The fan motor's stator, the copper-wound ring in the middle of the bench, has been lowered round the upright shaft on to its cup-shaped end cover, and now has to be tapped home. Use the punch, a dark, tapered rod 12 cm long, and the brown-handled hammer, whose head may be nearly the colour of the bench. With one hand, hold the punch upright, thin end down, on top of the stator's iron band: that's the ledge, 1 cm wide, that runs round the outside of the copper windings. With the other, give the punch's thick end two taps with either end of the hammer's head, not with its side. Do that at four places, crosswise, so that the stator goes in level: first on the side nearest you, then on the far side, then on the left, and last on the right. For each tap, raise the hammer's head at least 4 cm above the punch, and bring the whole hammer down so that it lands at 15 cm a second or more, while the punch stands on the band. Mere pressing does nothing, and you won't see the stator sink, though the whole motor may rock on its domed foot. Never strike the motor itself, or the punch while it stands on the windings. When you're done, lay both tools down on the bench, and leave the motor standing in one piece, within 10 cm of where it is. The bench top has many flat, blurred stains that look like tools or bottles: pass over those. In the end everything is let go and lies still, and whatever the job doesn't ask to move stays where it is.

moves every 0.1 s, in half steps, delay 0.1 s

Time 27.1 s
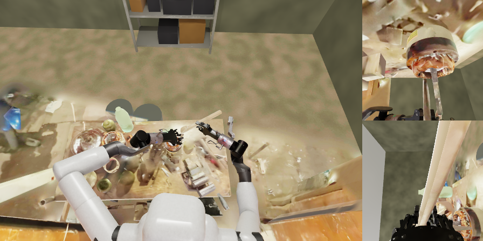C561 R520745383418500557498600498026e577757266 L499759367575558531467493594014e392691300

R502426498506498499490e521484516 L502468498
R500480498 L504454498
R498476498 L508440505
R498486500 L506456504
R498496500 L504474504
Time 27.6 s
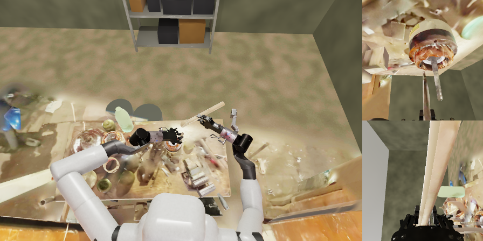C561 R520729383417498556498600501025e580754270 L499754366574560530467494594014e392689299

L504486502
L504486502
L504486502
L502490502
L502494502
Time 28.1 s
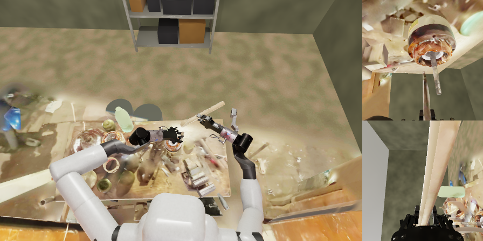C561 R520729383417498556498600501025e580754270 L499752366574560530467494594014e391688299

hold
hold
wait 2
R503500512490508501490 L497486490495504508490
R508502523480516504490 L492470479493510513490
R509506537465524509490 L483460468492518525490
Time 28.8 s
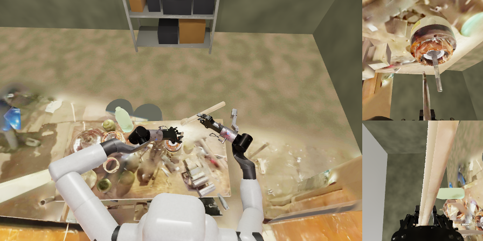C561 R521729385420501560498600495025e579754270 L499750365573563527469495595014e392686299

R508512549453530512490e438514521 L472462455489524539490
R500516546449530514490e415514531 L465484461494522546490
R494512544450530518490 L460508469498518548490
R489528535448528518490 L457540468498516550490
R484542529447526516490e437488537 L456554472500514550490
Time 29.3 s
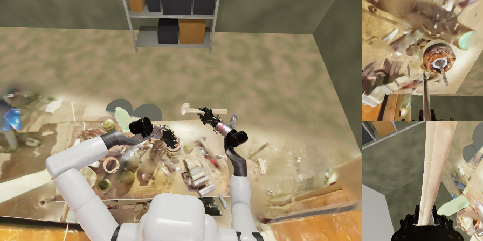C561 R523736396438525574479586454025e567755276 L490747354548587509489495599014e398672300

R473562516445522515490e441486535 L452570472500512552490
R467568509442520517490 L452576474502512552490
R466590495441518511490 L454582474502514552490
R461598485441516507490 L454586474502514552490
R460608473440514501490e496478528 L452588474500514552490
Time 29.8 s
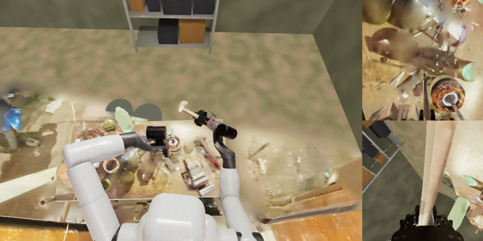C561 R518756398448557564457548423024e555752284 L478766348504600508504492600014e414666306

R463610467440516497490e501474530 L452588476500514552490
R477614462443520487490 L454584476500516552490
R479612458443522483490 L454580476500518552490
R479586462453518486490 L461564481500518542490
R486564471465516487490e494468530 L471550484499516534490
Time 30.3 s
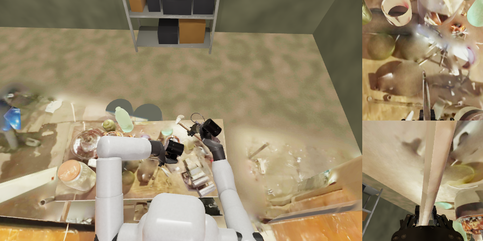C561 R511785388463587534443507418024e552746291 L467786342462592511521497598014e438671313

R495548486483508493490e505482516 L483540493500508518490
R504540496494500496490 L494536498501502506490e501542510
R506530499 L494526501e489536509
R500522496 L498522496
R496512496 L498510500
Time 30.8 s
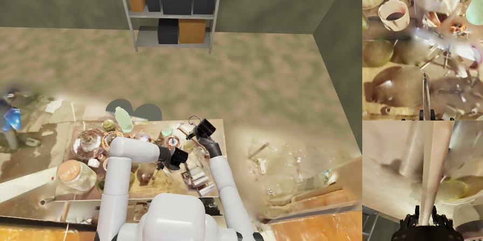C561 R510794386468591525438500421024e551743294 L464795340452587513526500597014e445679315

R496506496 L496504502
R496504498 L496502504
R496504498 L498500502
R498504498 L498500502
R498502498
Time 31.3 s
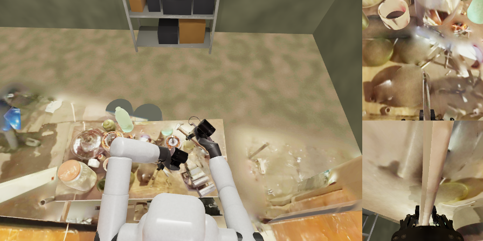C561 R510795386468591525439500421024e551743294 L464795340452587513526500597014e445680316

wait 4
R500500498500500500518 L498500500500500500518
R500500500500500500518 L498498500500500500518
R500498500500500500515 L500498500498500500514
R500500498 L500496500
R502490498 L504486500
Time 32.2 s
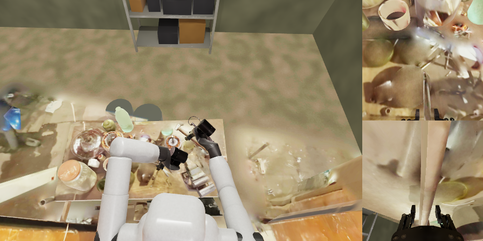C561 R510795385468591525439500421040e551743294 L464795340452587512525500597030e445680315

R504478496 L506478499
R510452497 L512454497
R514432497 L515432493
R514422499 L518422498
R520426500 L518426498
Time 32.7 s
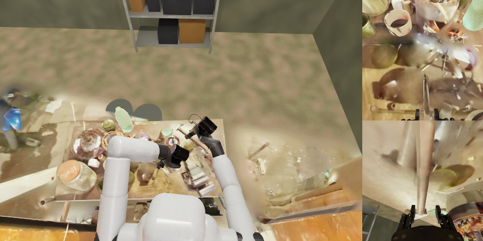C561 R510784383466591524439498421041e556740296 L465785340452587512525501597030e445672313

R518442500504500494500 L514442499
R514456501 L510456499
R506480499 L506478497
R508494503 L504492496
L502500494
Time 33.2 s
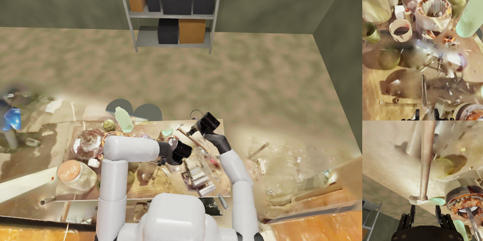C561 R512773383468591526439501421041e566733299 L467773340452587513525500597030e446663309

L502500496
L502500496
L502500496
hold
hold
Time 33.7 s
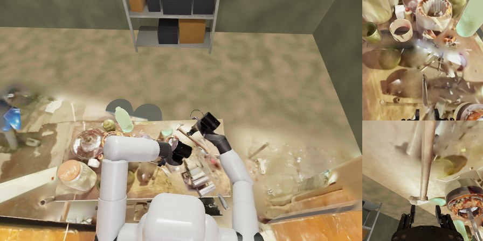C561 R513773383468591525439501421041e566733299 L468773339452587512526500597030e446663309

hold
hold
hold
hold
hold
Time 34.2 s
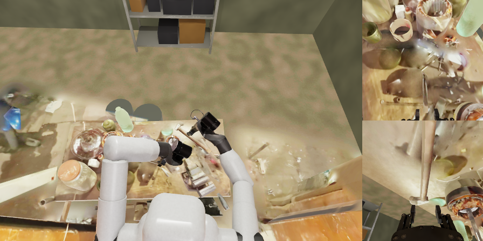C561 R513773383468591525439501421041e566733299 L468773339452587512526500597030e446663309

hold
hold
hold
hold
hold
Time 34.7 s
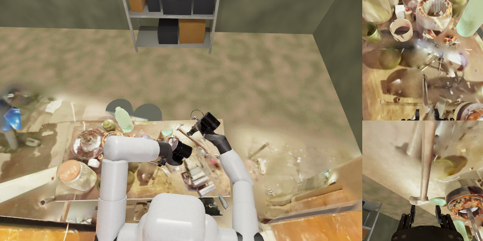C561 R513773383468591525439501421041e566733299 L468773339452587512526500597030e446663309

done
